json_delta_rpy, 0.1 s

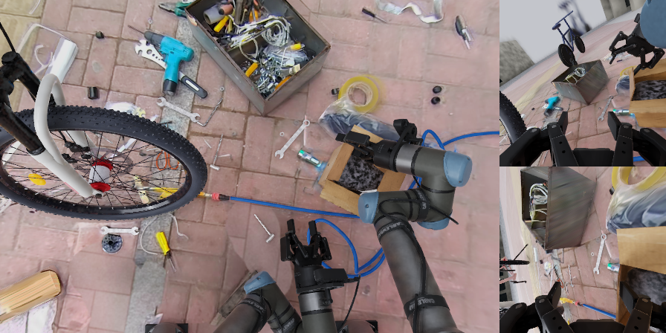R 614 -241 202, 35 65 -68, -32 -60 -74, 87. L 393 -102 269, 95 7 -30, -8 -88 -47, 65. Camera 424 33 1199, 13 0 -99, -2 -100 0

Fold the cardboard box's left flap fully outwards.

{"right": {"position": {"x": 1.5, "y": 3.2, "z": 0.9}}}
